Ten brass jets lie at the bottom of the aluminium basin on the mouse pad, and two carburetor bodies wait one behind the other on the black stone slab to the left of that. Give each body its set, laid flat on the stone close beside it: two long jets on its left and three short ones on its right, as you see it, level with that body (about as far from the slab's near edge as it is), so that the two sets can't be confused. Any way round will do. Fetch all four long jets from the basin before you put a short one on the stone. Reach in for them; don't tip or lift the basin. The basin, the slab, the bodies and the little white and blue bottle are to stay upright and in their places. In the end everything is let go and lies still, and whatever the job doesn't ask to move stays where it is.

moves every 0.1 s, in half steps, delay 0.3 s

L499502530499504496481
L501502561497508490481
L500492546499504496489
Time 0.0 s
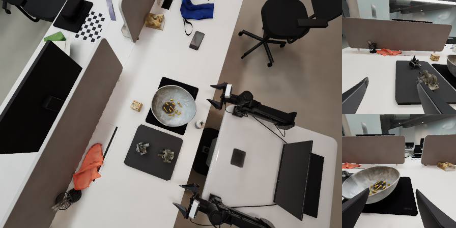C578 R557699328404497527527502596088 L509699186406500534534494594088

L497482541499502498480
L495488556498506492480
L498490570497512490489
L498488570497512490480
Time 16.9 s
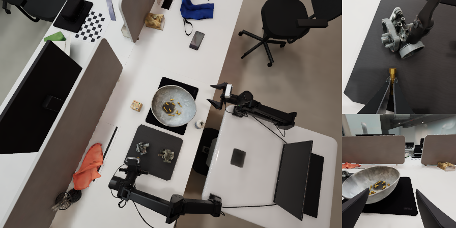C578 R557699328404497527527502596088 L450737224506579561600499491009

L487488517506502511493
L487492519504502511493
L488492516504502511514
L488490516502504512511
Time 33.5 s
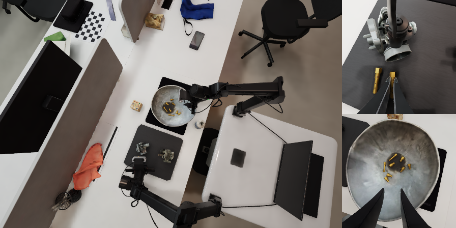C578 R522705313445583502506501600031 L457737225495579561600504502009

L490494508502500508512
R504500499 L490492508500500506509
L490488508502500506500
R504500499 L492490507502500506500
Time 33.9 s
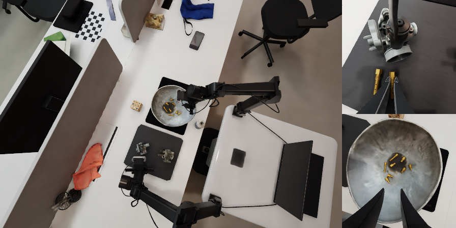C578 R520706312448586501505501600031 L456738225495579561600505502014

L492490502
L494492502
L498494501
L498494501
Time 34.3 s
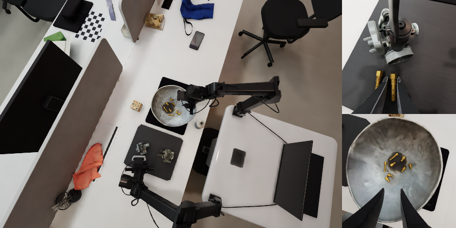C578 R520706312449586501505501600031 L456738226494579561600506501019

L498494501
L498494501
hold
hold
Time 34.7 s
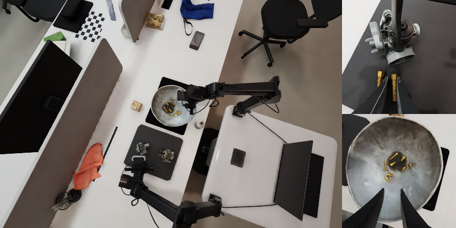C578 R520706312449586501504501600031 L455738226493579561600507502019

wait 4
L505482490
L510466480
L522454465502494499500
L531454452502490499500
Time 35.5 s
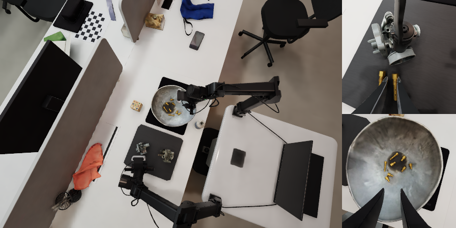C578 R520706312449586501504501600031 L455737226493579562600508502019

L528464457501490497500
L530472457501486497500
L540480449501484496500
L536480450501484497500
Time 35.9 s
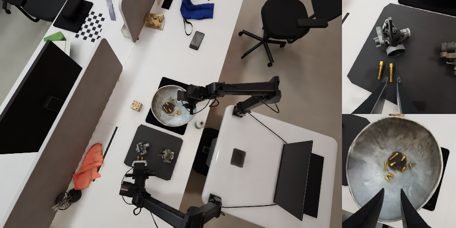C578 R520706312449586501504501600031 L459728219490578562600508506019

L535478451502482499514
L538478448504478499514
L536478450504480499508
L536478448504478499515
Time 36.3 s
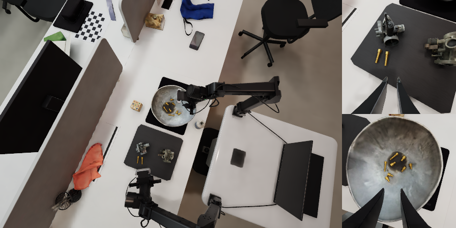C578 R520706312449586501504501600031 L465723211486578561599506514019

L540480447501478497515
L536480450501480497508
R489520493496494499500 L536482448501480497515
R479542486493488498500 L543484444503478497514
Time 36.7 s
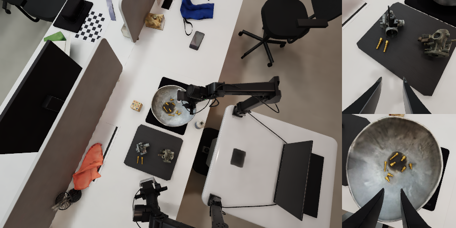C578 R520706312449586501504501600031 L474717200477577560595505530042

R472552486491488497500 L542484448503480497508
R470558485490484495493 L541482451503480497500
R465558484487478494493 L542482448503480495500
R469558483485476494500 L541482451503484495500
